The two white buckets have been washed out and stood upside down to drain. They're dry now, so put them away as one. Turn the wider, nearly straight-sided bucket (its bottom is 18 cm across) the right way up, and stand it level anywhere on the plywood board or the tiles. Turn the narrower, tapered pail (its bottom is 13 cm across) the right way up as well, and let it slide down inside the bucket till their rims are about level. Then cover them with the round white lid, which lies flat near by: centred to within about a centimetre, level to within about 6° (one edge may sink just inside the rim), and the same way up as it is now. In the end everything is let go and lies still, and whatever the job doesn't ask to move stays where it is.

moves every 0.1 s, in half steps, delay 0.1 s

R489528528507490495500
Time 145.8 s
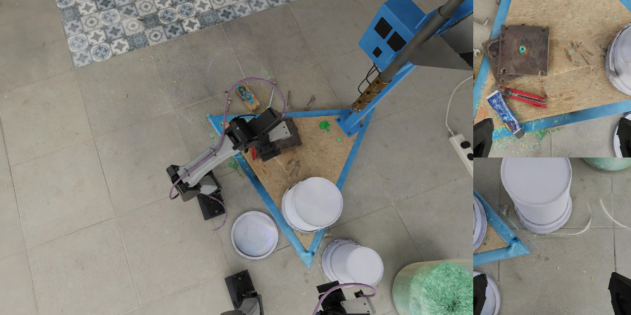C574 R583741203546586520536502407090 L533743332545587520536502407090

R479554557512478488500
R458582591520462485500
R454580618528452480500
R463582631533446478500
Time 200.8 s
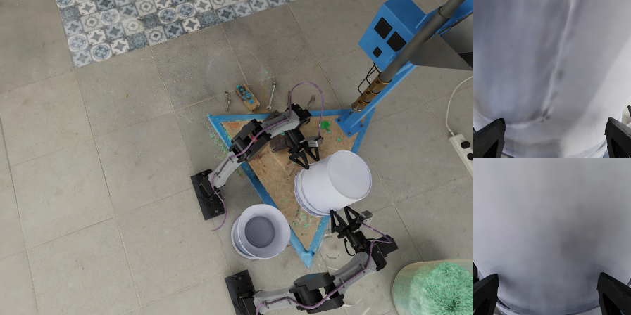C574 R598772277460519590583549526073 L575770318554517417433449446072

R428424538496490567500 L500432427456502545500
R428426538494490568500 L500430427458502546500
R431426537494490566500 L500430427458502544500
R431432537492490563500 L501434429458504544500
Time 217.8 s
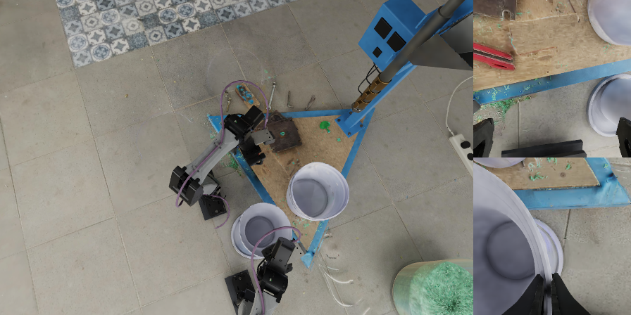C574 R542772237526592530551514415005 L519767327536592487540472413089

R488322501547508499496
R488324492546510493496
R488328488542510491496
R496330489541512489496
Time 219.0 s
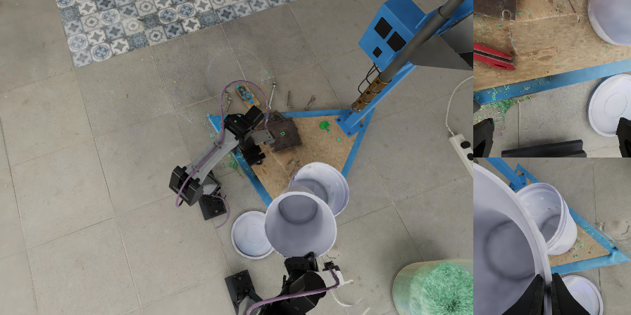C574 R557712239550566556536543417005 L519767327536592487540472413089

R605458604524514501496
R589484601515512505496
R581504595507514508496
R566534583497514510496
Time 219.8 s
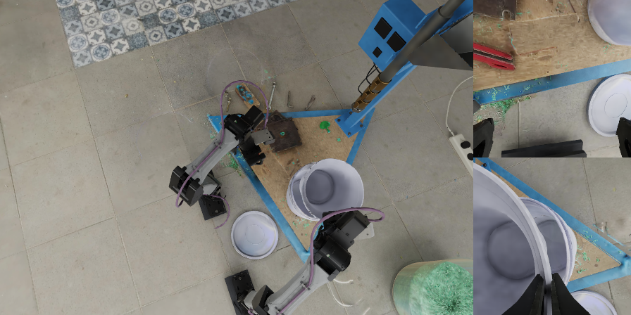C574 R584737265538586534516530406005 L519767327536592487540472413089

R525584545489504508496
R512576530496504503496
R507568526
R508546529511502492496
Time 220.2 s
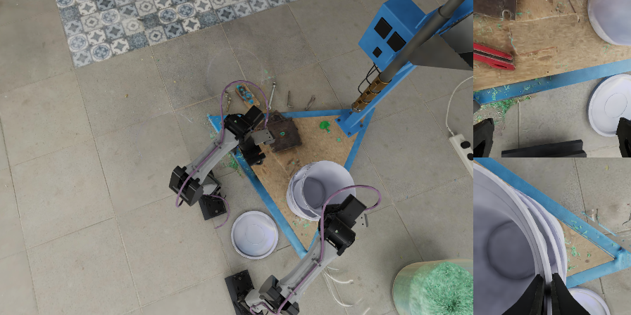C574 R585755267529593522513519403005 L519767327536592487540472413089

R509508527519502485496
R516464528523502480519
R515460523521504484519
R515462523516504486514
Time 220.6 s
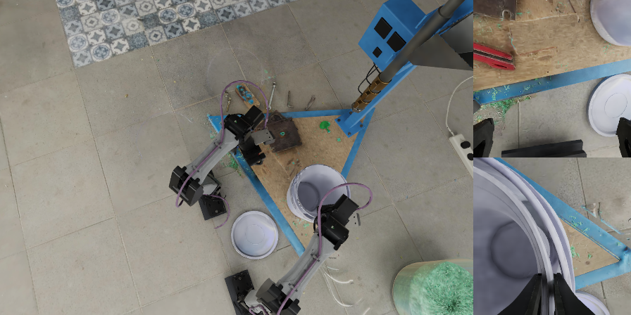C574 R585763268529593523514519403015 L519767327536592487540472413089

R510468512512504490500
R510468512512504490500
R511468510512504490500
R505456507506504492500
R504444502503504495500
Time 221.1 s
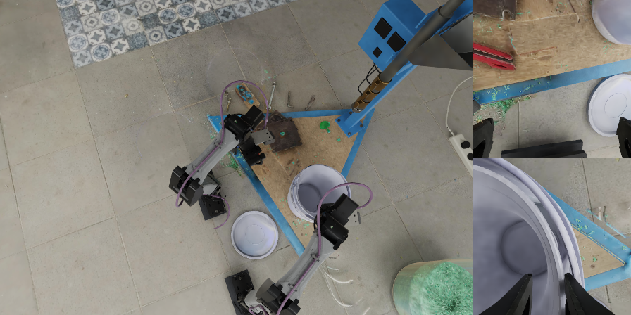C574 R585763269530592524515520403022 L519767327536592487540472413089

R504414502503504493500
R504398502503504495500
R496430498
R490474488494502504500
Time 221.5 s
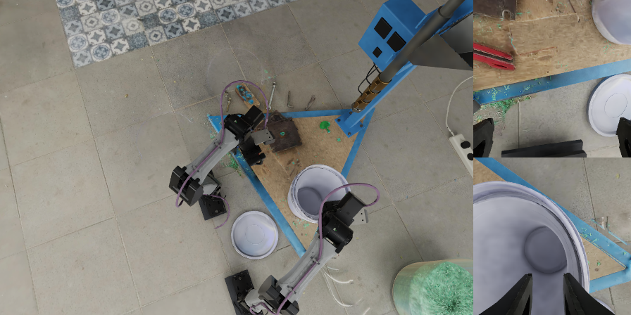C574 R588747272536588530516526405022 L519767327536592487540472413089

R485510481488502507500
R489514486490502506500
R494510490493502505500
R495508493494502504500
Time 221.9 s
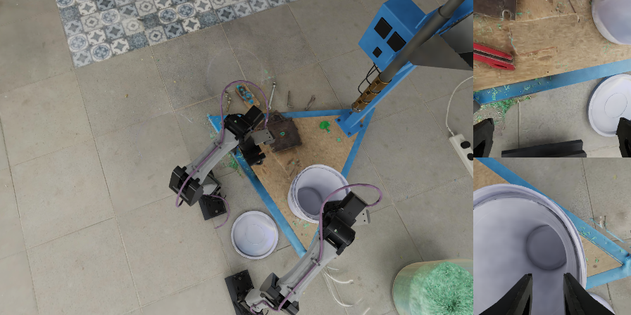C574 R586748270534590528515524404022 L519767327536592487540472413089

R495508496494502504500
R495506497495502502500
R496506498
R496502498
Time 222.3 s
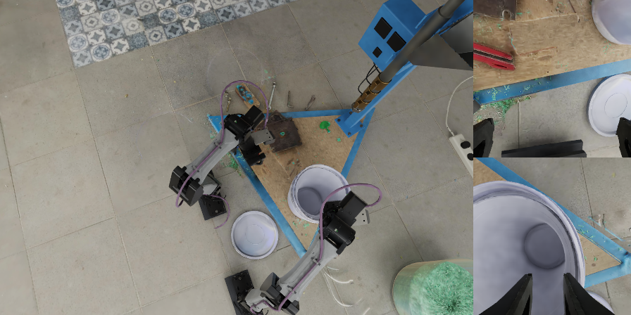C574 R586748270533591527515523404022 L519767327536592487540472413089

R497502496
R497502496
R497502496
R497502496
R498502495
R500502496
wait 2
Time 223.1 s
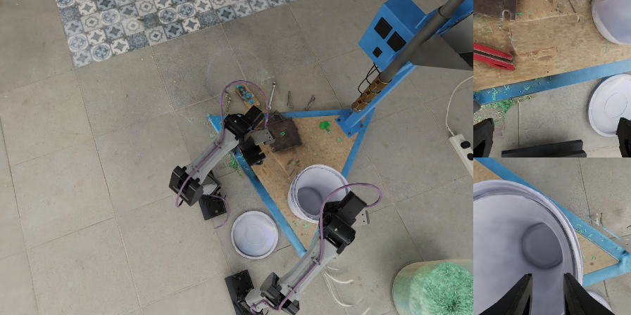C574 R586749270533591525514522403022 L519767327536592487540472413089

hold
hold
hold
R500494500
R499494502
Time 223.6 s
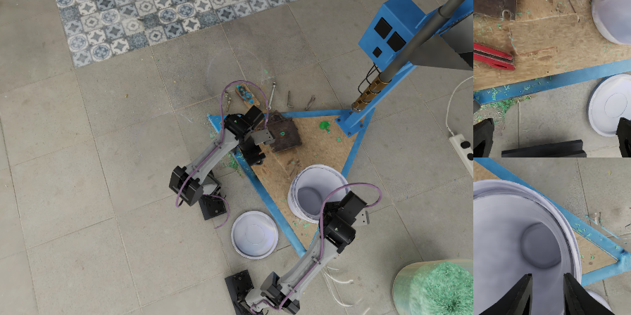C574 R586749269533591524513521403022 L519767327536592487540472413089

hold
hold
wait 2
R485496486498496504500 L500526469500498504500
R470494470497494505500 L498550439502496510500
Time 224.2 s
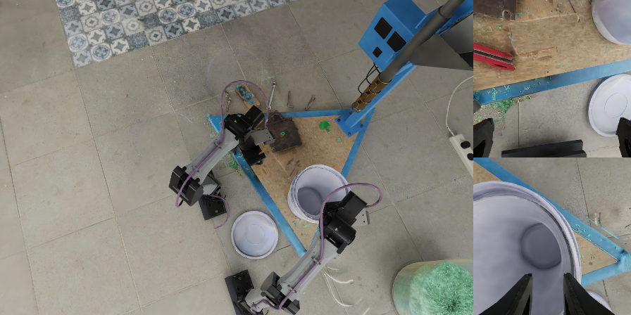C574 R586749269533591524513521403022 L520767327536593487540473412089

R426512442495488511506 L492580403501494512500
R385526417492484516506 L489592390500488509500
R359546409498480513521 L490594397500484504500
R361556426510478507518 L494590406499480502500
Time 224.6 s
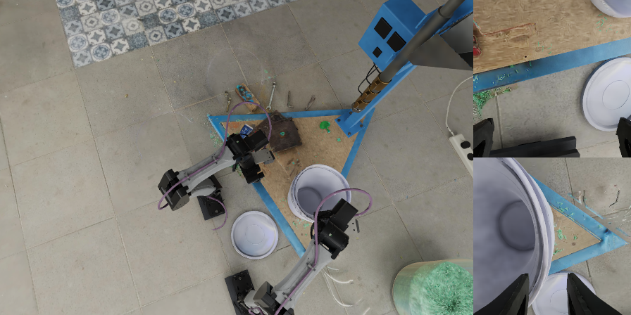C574 R572755256524596517515513402036 L517781307529595485535475410089

R375590441516478503531 L499586415500480500500
R394608457520482501522 L502582419499480497500
R408624473526482497529 L503578421500478496500
R417630484530484497519 L503576421501478494500
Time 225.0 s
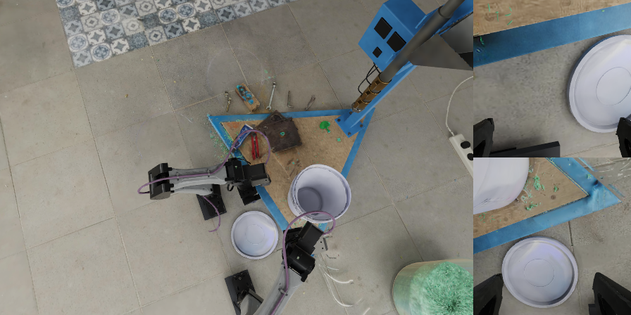C574 R551774242518597519524514404075 L514795290526595484534476409089

R421630488532484498515 L504570424500476491500
R424630492534484499506 L505566429502474487500
R430626493529484501500 L508560442499472484500
R434622490525484503500 L510556452500474482500
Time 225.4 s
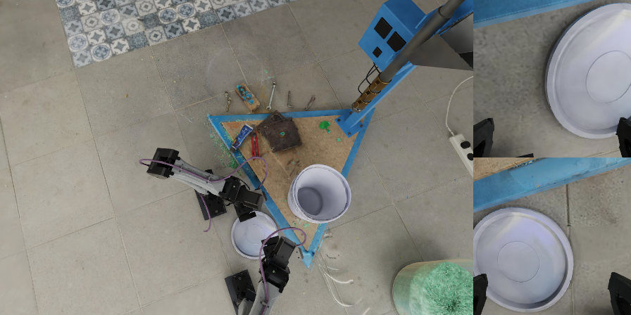C574 R538796235516595525531519407089 L511805277526595484531476408089

R451602496522486506500 L514554471497474483500
R462590500520490505500 L514554485498476486500
R480550513519494502500 L515536496497480488500
R488520521518494500500 L515516501497484488500
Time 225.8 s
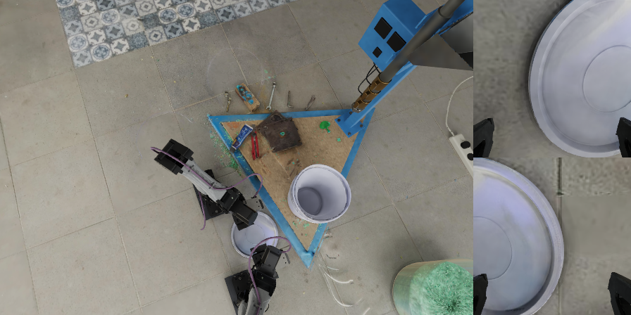C574 R530816229512595529536523410089 L510815272530595487537476410089

R497500525515496501500 L516502499496490489500
R496498518513496502500 L507502503499492493500
R493502510507498503500 L501506507502494496500
R491502505507498503500 L500508509502494496500
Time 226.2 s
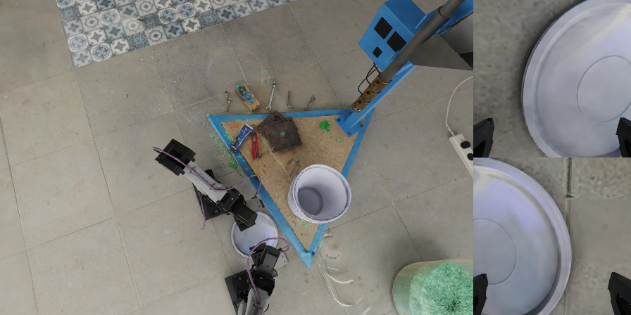C574 R530815231513594533537526411089 L512814271534593486538473412089

R491502505505498503500 L500508509502494496500
R491502505505496503500 L498508508
R491502505505496503500 L497508510
R491502505505496503500 L497508510
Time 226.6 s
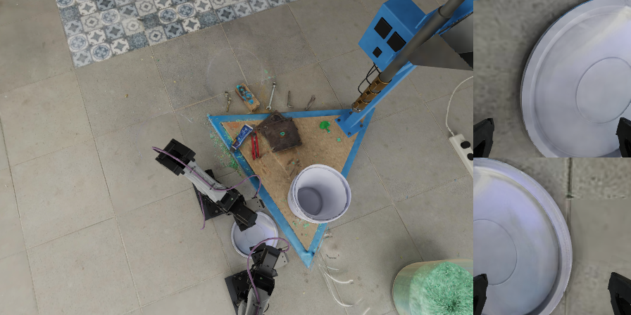C574 R530815231513594533536526411089 L512814271535593486538472412089

R491502505505496503500 L497508510
R491502505505496503500 L497510512
R491502505505496503500 L497510512
R491502505505496503500 L497510510
R492504503505496503500 L497508510
R493504501 L497508510
R496504500 L497508512
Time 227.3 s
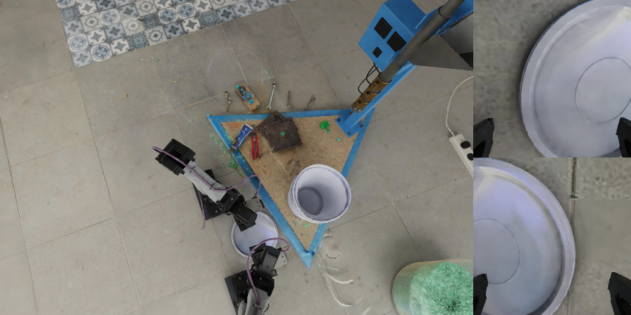C574 R530815232512593535537528411089 L512814270535593486538472412089

L497510512
L497510512
R497502496 L497510512
R497502496 L497510512
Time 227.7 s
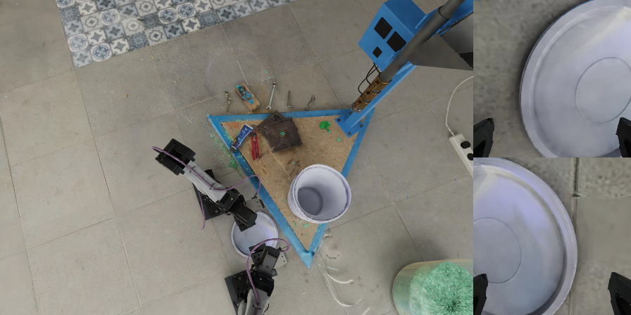C574 R530815232512593535537529412089 L512814270535593486538472412089

R499502497 L497510510
R499504497 L498506508
R497504496 L500502504
R499504497
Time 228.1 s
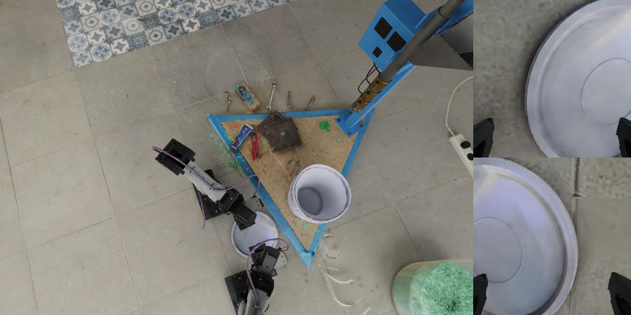C574 R530815232512593536537529412089 L512815272535593487539473412089

R499504497
R499502497
R499502497
R499522502 L503520499
R499542506 L506540496
R497548510 L509546491
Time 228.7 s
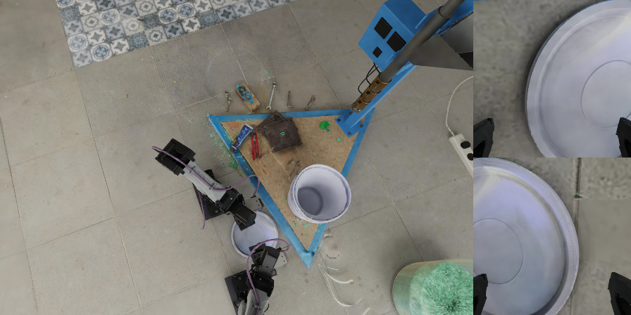C574 R530817232512593536537530412089 L512817272536592487540473412089

R496544513 L511540486
R501524525508502497500 L519522478495500496500
R505512531511504496500 L523512476493500492500
R506510525508504497500 L519508480495500493500
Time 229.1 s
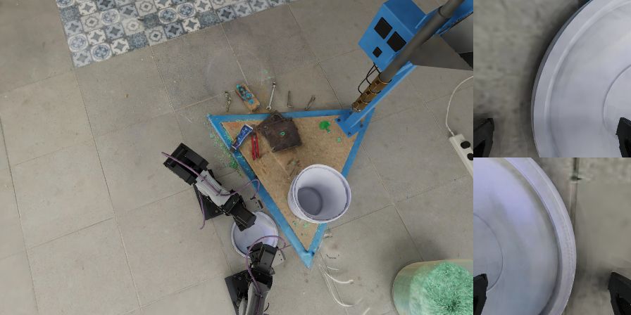C574 R528824233510594534538528412089 L512823271534594490540476412089

R503512517505502498500 L513512482495500496500
R500500500500500500500 L500500500500500500500
R500500500500500500500 L500500500
R502490492 L496500503
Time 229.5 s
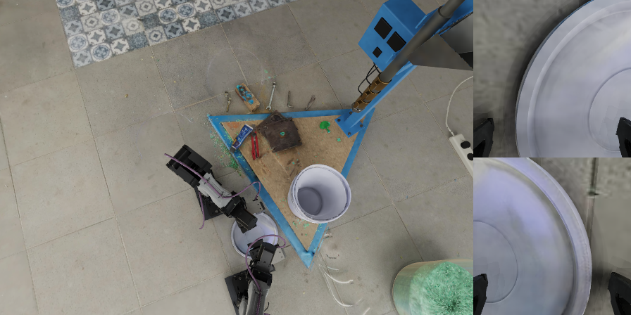C574 R529823235512593536539529412089 L514823270536592489539474412089

R501494489 L495502502
R501494489 L494502504
R500500491 L495502502
R500502491 L494502504
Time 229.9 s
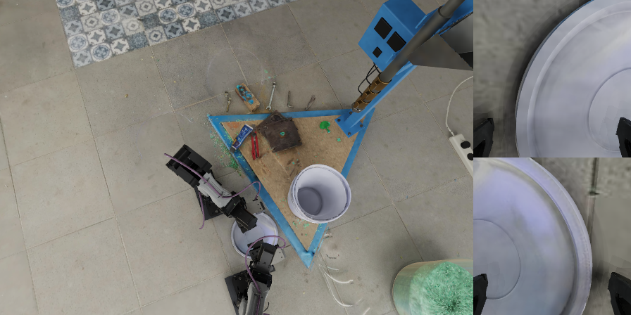C574 R528823235511592537539530413089 L514823270536592489539474412089

R502500492 L495502502
R502500492 L495502502
R498504504497500501492 L499500493497500501492
R497508514502502501492 L503498484495500502492
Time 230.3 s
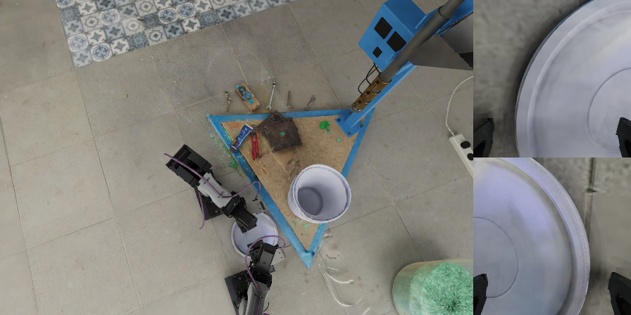C574 R528823235511593536539529413087 L514823270536592489540474412086

R498504521504502502486 L507494477491502500486
R499494530509502500490 L513490473490502497490
R500486531513502500495 L518484468487502496495
R501482534515500501500 L521480466487504494500
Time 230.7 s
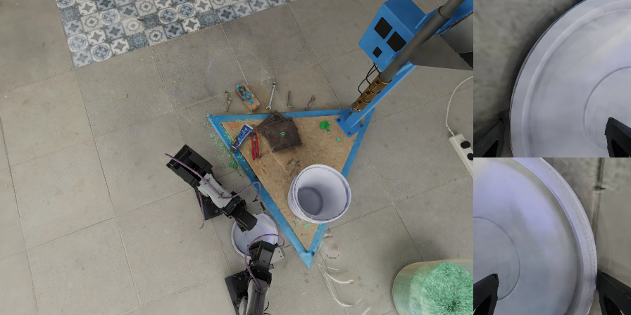C574 R527824236510592537539530413073 L515823268537592487539472412072

R504466529513500502500 L519464469487504496500
R506446529513500500500 L520448468487504494500
R507420530513500500500 L523420467487504494500
R509402531513500502500 L524402469487504494500
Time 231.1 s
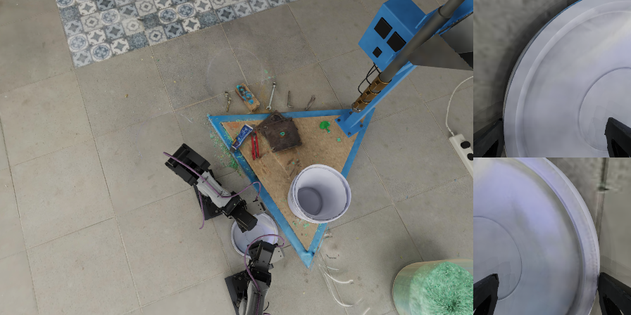C574 R527820236511592537539531413073 L515819268538592488539472413072

R510378529513500502500 L525378468487504494500
R510360529513498502500 L523360467485504495500
R507344528513494502500 L520346468485504495500
R505338527514492503500 L519338469484504497500
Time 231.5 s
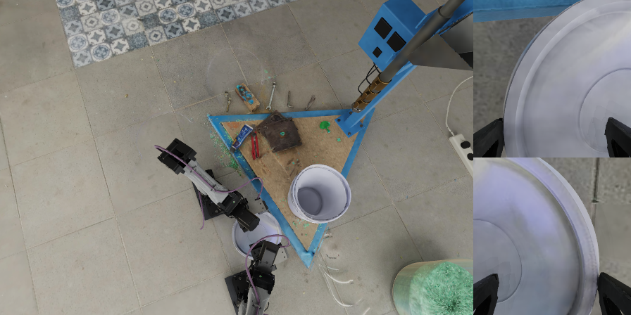C574 R529806237512592536537530412073 L517805268538592489540473413072

R501336525514492503500 L517336470484504497500
R499338524514492503500 L515336469484506497500
R498340523513492504500 L514338471484506497500
R499342524513492506500 L516342472484508497500
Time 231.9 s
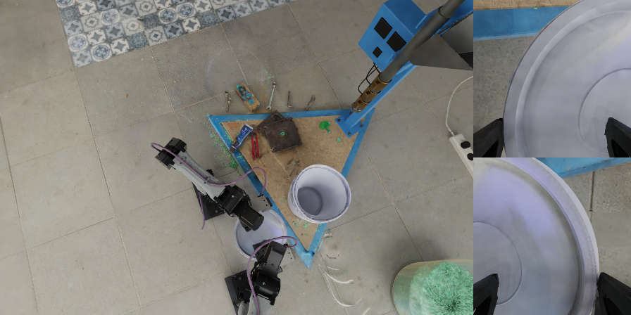C574 R532782237513592537537530412073 L518782269539592490542473413072

R510348529513492506500 L529348481486510497500
R518354536514492509500 L538356490486512497500
R535372548514494509500 L556372503487516498500
R544388555511494510500 L569386514489520499500
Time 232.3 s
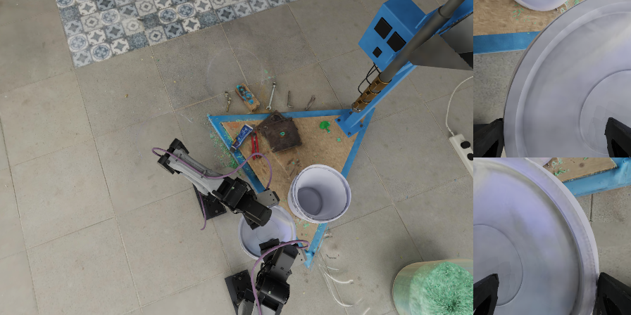C574 R538755240516591539536532412073 L524756271541591490544471415072

R560414565509494509500 L585414526489526499500
R572436571509494509500 L596434531489530499500
R580456577509494509500 L603458535489534499500
R588468580508494506500 L607468536489534499500
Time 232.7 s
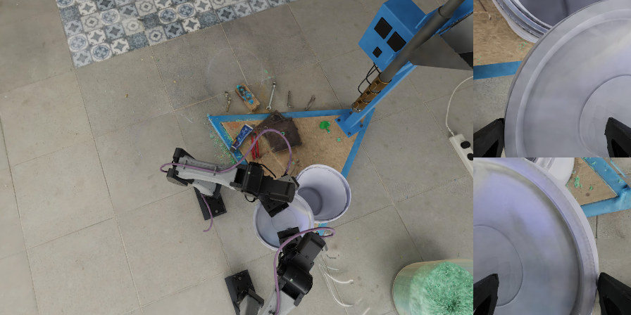C574 R552745250515591539532533411073 L540745282539591490544472415072

R592482585508494506500 L609482542490534497500
R593492588509494504500 L609490542490532497500
R593502588510496503500 L608502544489530495500
R594510586508496502500 L609510542489528495500
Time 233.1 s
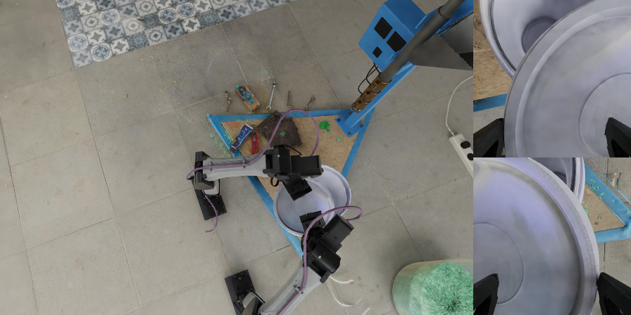C574 R567745261514591539530533411073 L556745293537592488540473412072

R586510580508494502500 L598510536489524495500
R581510575508494502500 L592506531489520495500
R555514551507494503500 L564510515489518495500
R534520534505494504500 L542516505488514497500
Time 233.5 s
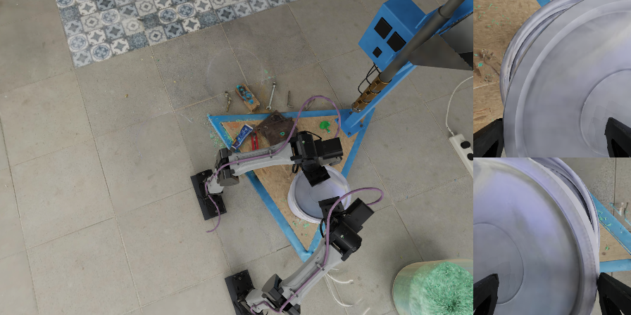C574 R585748273516591539530533411073 L573749305536592488536474411072

R509514518505494504500 L519510489488514497500
R505502513505496503500 L516502486489512495500
R503496512506496501500 L515498483489512495500
R503496512506496501500 L513498482489510495500
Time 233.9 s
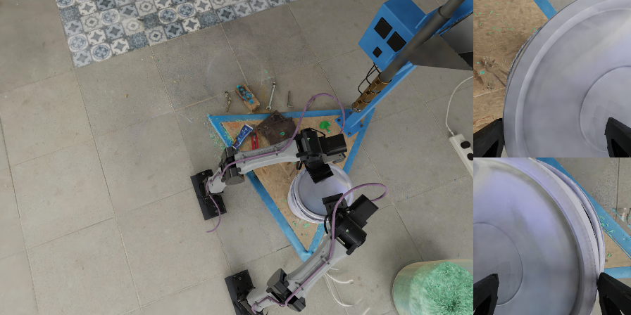C574 R586751274514591538530533410073 L574750306535593487535474410072

R503496512506496501500 L513498482489510495500
R503496512506496501500 L513500482488510497500
R503496512506496501500 L513498482488510497500
R503496512506496501500 L513498482488508497500
R503496512505498503500 L513498482489508495500
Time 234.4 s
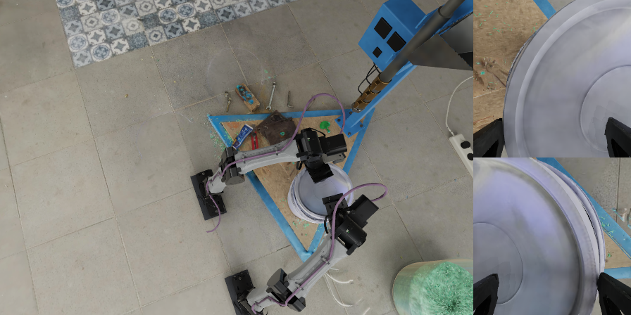C574 R586750274514591539530534411073 L574750306535593487534474410072

R502498510 L513496482489508495500
R498498508 L513496482489508495500
R495500506 L511496481489510495500
R495500506 L511496481489510495500
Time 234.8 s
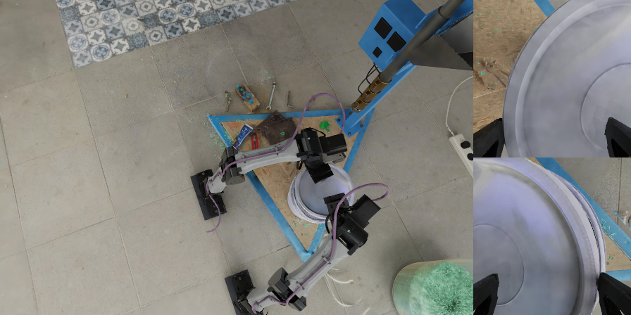C574 R587750275514591540530535411073 L574750306535593487534474410072

R495500506 L511496481489508495500
R495500506 L512496479489508495500
R495500506 L512496479489508495500
R495500506 L512496479489508495500
R495500506 L512496479489508495500
R495500506 L512496479489510495500
R496500505 L511496481489508495500
R497500505 L511496481489508495500
R497500505 L512496479488508497500
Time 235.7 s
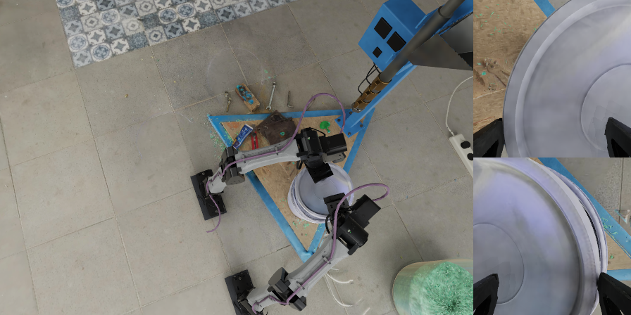C574 R586750275513591540530535411073 L574750307535593487534474410072

R498500504 L510496478488508497500
R498500504 L510496478488508497500
R498498504 L510494478489508495500
R498500504 L509494478487508494500
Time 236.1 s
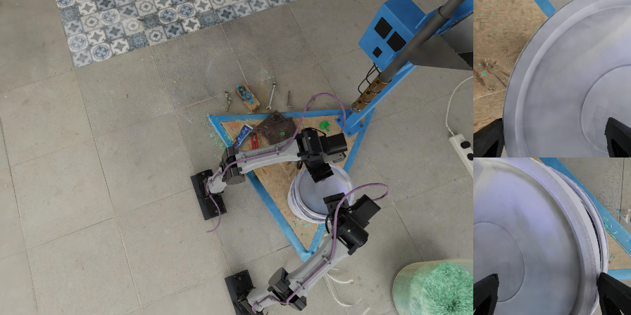C574 R586750275513591540530535411073 L574751307535593487534474410072

R498498504 L509494478487508494500
R498498504 L509494478488508497500
R498498504 L507494477488508497500
R498500504 L507494477488508497500
R498498504 L507494477488508497500
R499508497 L508502470488508497500
R498518490 L507512463488508497500
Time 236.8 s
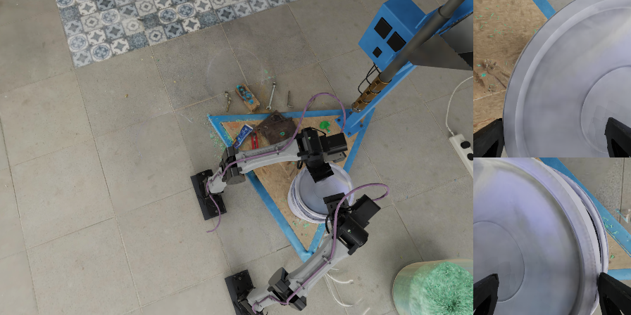C574 R586751275513591540530535411073 L575751307536593487534474410072

R498526490 L507520463488508497500
R502514492505498494500 L504518464489508495500
R506486496510498489500 L504496469489506490500
R507474499511498487500 L505480471491506487500
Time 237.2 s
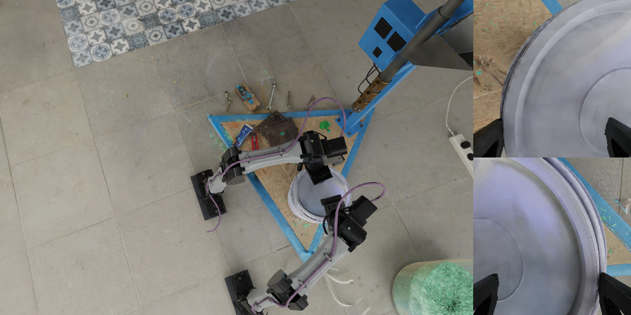C574 R585758274508592538529534411073 L575758306532594485534474410072

R507476499508500488500 L503472470490506488500
R504478500507500490500 L501476470489506490500
R503478499507500490500 L499478470490506493500
R501476498507500490500 L499478470490506493500
